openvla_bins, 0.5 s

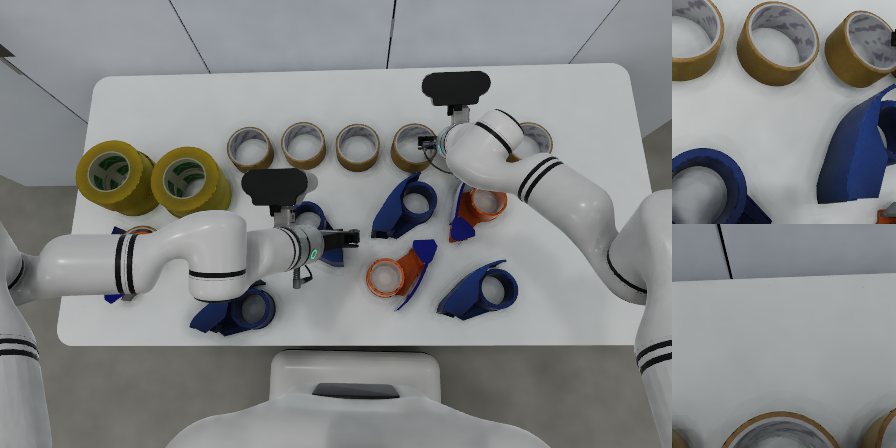R 201 -163 843, 5 -20 98, 100 0 -5, 5. L 17 18 732, 42 -6 91, 91 1 -42, 15. Camera 849, -4 -24 -97

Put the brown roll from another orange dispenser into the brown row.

130 134 134 125 130 126 84 102 135 129 119 122 128 63
